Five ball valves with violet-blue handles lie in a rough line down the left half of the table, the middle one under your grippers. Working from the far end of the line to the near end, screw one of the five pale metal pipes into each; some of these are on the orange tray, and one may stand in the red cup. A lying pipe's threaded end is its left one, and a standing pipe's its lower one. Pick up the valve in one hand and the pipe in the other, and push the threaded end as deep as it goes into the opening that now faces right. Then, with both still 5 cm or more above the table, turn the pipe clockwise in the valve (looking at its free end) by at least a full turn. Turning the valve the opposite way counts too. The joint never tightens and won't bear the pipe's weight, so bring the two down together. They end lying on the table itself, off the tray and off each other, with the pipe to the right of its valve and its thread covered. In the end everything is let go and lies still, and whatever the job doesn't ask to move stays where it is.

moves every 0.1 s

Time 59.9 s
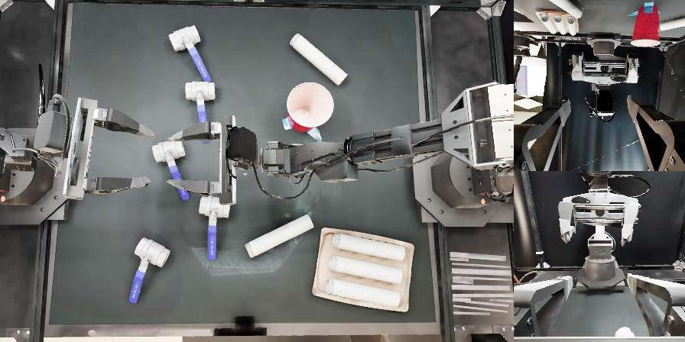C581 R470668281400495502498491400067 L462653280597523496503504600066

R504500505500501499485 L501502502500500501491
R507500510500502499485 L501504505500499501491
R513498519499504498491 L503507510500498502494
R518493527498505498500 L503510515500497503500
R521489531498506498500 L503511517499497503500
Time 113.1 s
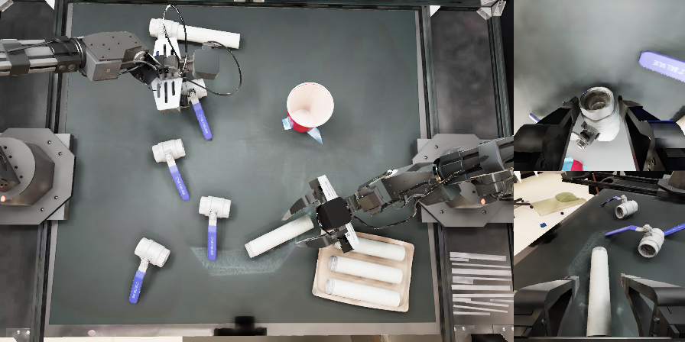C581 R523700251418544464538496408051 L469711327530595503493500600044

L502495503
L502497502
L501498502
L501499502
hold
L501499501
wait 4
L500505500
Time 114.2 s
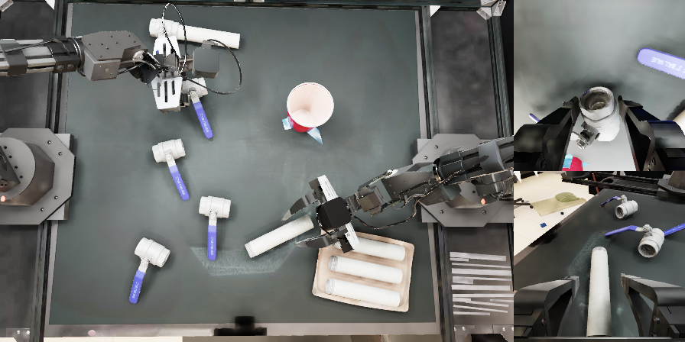C581 R523700251418544464538496408051 L469710328531595503492499600043

L499510500499500501490
L499510500
L498509499500501501490
L498508499500501501515
L498507498500501501515
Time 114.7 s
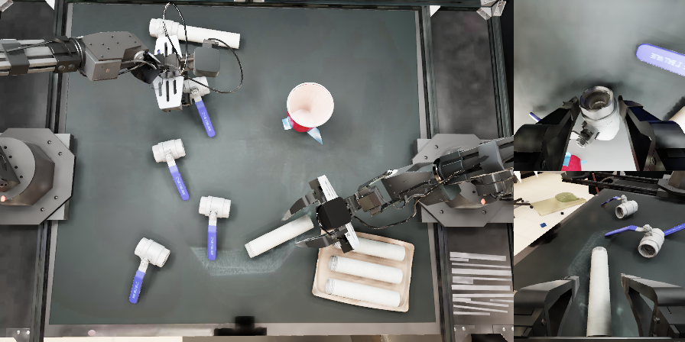C581 R523700251418544464538496408051 L471710328533594505492498600050

L496507497499501502513
L495508496498501502500
L496508497
L496507497
L497505498
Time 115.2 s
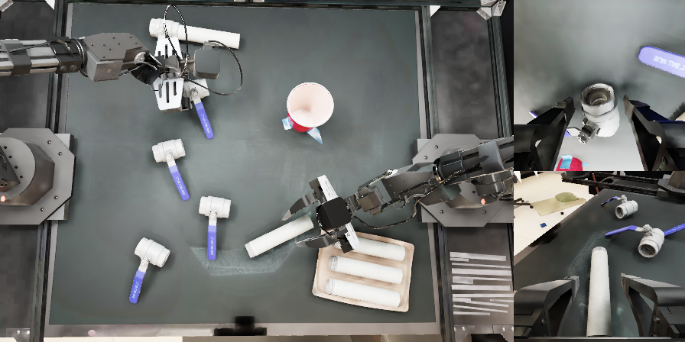C581 R523700251418544464538496408051 L470711328532595504493499600057

L495498500501499498500
L493494502501498495500
L491482501504499487500
L489473499506499481500
L488466498506497477500
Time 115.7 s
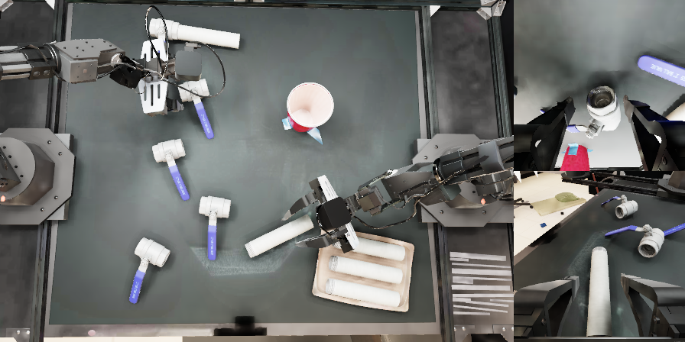C581 R523700251418544464538496408051 L466707326545589506495496600057

L487465496505495477500
L489469497503493478500
L492475498501492478500
L494482499499491480500
L495487500498489481500
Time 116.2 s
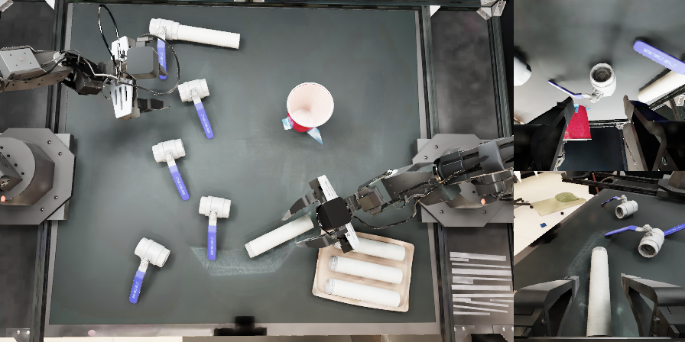C581 R523700251418544464538496408051 L460695324570570514488492599057

L497491500498489480500
L497494500497489480500
L497495502497489481500
L497497503498490482500
L501504504498493488500
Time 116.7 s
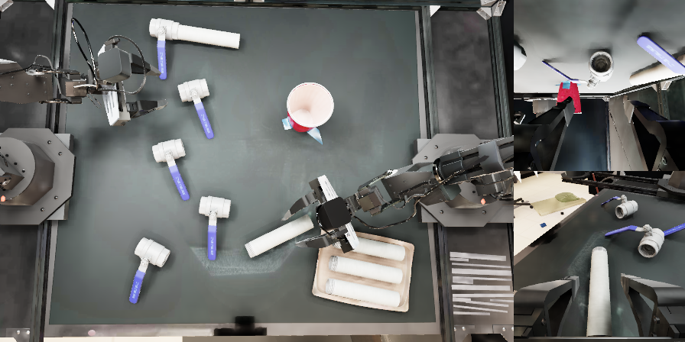C581 R523700251418544464538496408051 L457693324583551522476496597057

L505510504498495494500
L506512502498498498500
L506511501
L507508499
L507504500
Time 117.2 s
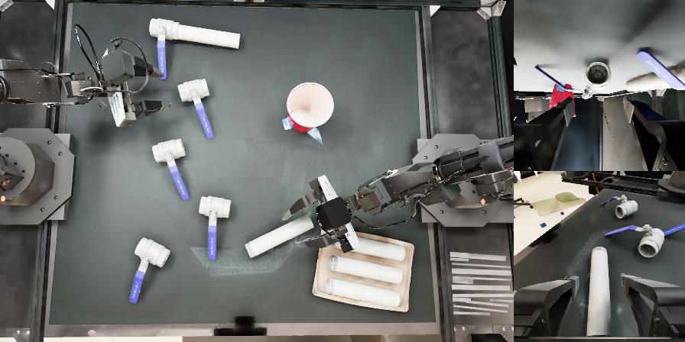C581 R523700251418544464538496408051 L458699326583549525472499596057

L507503500
L509503502
L510504502
L509502502
L507498502
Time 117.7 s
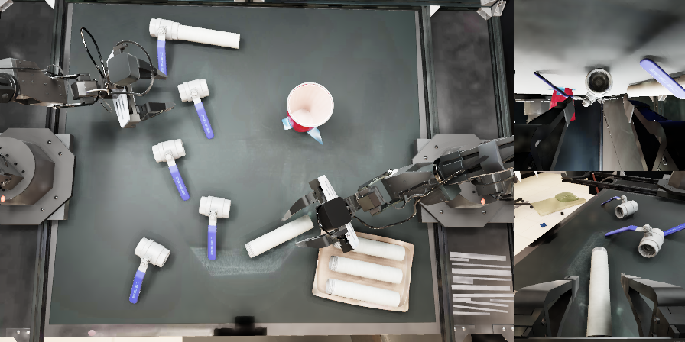C581 R523700251418544464538496408051 L459701326583550525472500596057

L506497501
L506496501
L506496501
L505497500
L504497501
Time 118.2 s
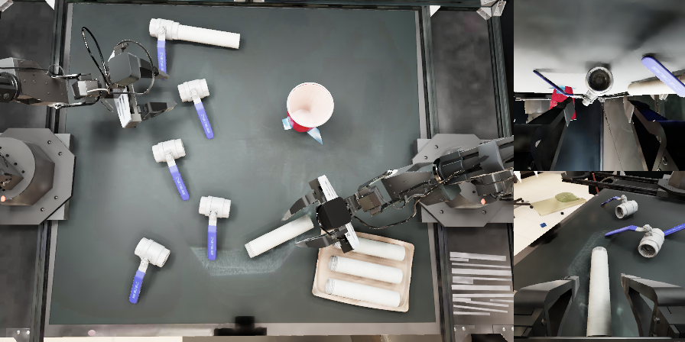C581 R523700251418544464538496408051 L460701326584549525472500596057

L502499501
L502499501
hold
hold
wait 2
R497508499 L508508503
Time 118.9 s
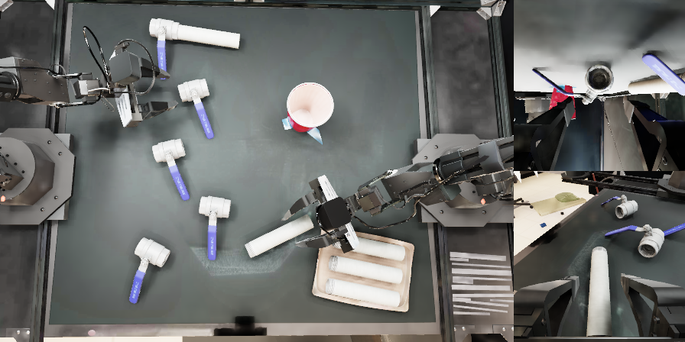C581 R523701251418545464538496408051 L461701326584548525472499596057

R495515497 L514514506500501499500
R493515497499500501500 L516515506
R492511497 L514513506
R492510497 L511511504
R492509497 L509510503
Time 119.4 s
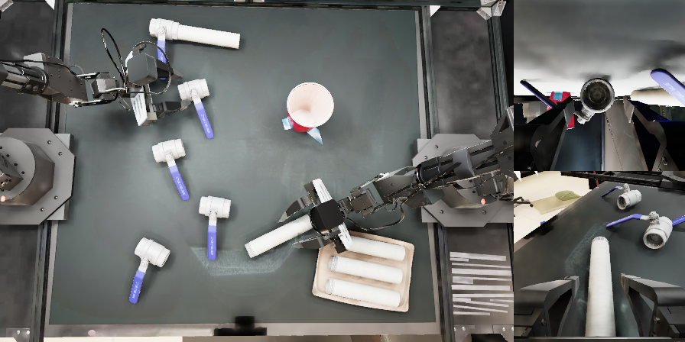C581 R522707251418545464538495408051 L467707328585547524473500596057

R493505497 L507507502
R494504498 L505504501
R495504497 L505503501
R495504498 L505503501
R495505497 L505503501
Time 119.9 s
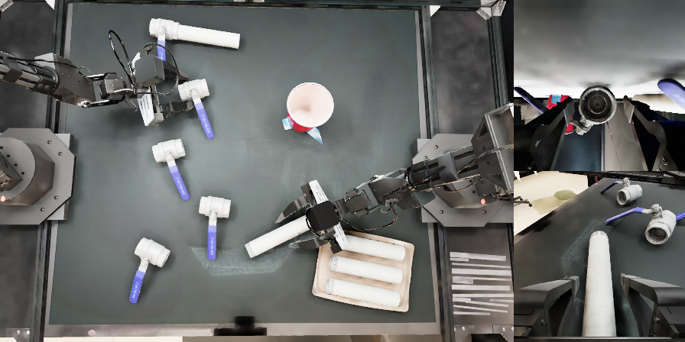C581 R521711250418545464538495408051 L469709329585547524473500596057

R496505498 L504503500
R496501497 L503501500
R497498498
R496496498
R497497498
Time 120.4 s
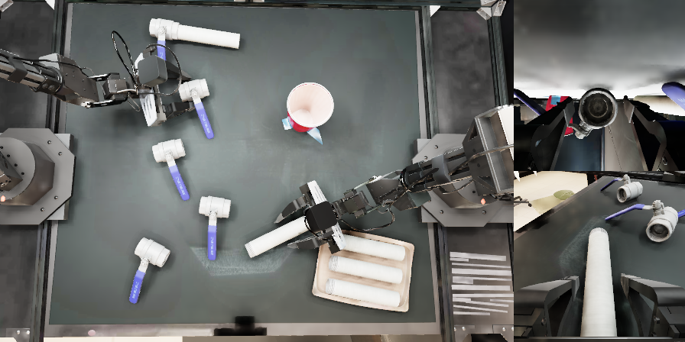C581 R521713250418545464538495407051 L471710329585547524473500596057

R497497498
R498498498
R499498498
hold
hold
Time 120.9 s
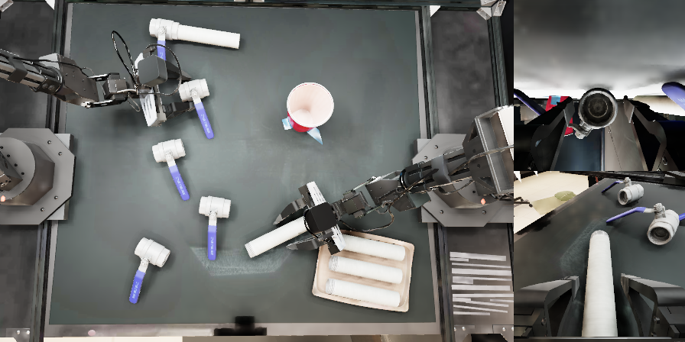C581 R520713250418544464538495408051 L471710329585547524473500596057

hold
hold
R500499500501500500460 L499500500500500501460
R500499501501500500460 L499500500500500501460
R500499500500500500462 L500499500500500500460
R500498499500500500468 L500499500500500500460
